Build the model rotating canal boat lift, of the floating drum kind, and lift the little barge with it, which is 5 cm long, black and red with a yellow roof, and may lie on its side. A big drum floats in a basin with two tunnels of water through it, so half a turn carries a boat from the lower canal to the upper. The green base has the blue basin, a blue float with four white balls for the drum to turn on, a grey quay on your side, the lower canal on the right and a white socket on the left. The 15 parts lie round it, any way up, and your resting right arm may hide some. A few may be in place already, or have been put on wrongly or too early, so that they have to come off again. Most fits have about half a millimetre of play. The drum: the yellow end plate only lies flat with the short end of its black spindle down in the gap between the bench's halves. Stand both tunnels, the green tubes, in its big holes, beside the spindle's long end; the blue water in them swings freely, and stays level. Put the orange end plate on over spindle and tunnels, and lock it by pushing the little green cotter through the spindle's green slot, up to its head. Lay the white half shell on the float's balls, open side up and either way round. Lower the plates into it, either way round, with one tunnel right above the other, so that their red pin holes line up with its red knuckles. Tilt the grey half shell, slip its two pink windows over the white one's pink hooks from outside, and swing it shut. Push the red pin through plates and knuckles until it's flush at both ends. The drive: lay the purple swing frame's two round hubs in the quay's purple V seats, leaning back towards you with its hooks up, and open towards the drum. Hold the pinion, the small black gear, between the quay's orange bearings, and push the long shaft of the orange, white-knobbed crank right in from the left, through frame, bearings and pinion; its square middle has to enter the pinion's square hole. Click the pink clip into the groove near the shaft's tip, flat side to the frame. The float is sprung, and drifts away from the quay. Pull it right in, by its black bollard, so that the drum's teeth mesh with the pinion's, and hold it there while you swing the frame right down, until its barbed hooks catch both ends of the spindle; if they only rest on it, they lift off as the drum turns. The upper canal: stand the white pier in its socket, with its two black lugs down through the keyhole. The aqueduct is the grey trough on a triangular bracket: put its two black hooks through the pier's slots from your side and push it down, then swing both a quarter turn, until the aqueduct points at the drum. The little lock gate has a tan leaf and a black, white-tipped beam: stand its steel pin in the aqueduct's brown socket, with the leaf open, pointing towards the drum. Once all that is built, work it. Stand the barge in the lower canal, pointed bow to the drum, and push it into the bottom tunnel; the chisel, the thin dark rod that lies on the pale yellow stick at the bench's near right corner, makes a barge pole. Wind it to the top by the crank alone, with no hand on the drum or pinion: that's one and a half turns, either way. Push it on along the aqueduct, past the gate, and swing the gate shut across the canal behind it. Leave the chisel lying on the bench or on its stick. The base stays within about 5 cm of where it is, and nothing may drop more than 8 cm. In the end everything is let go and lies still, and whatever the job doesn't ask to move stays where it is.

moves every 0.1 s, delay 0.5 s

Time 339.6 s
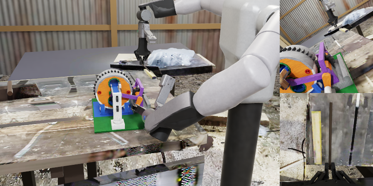C521 R502616667493599485405489471005e583533665 L497620529471520594585550515016e565556431

R469491456498501506495 L498499500
R470492456498501506495 L498499499
R470494455499501506495 L498499499
R472496454499501506495 L498499500
R474499452499501507495 L498499500
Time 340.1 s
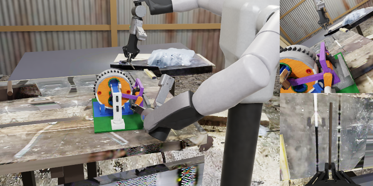C521 R484608648478596482407474476005e577530663 L497620529472521594585550515016e564556431

R475501452499501507495 L498499499
R486507461499501507495e489509495 L498499499
R495512471499501507495e498513500 L498499500
R501516478498501506495 L498499500
R501515481499501506495 L498499499
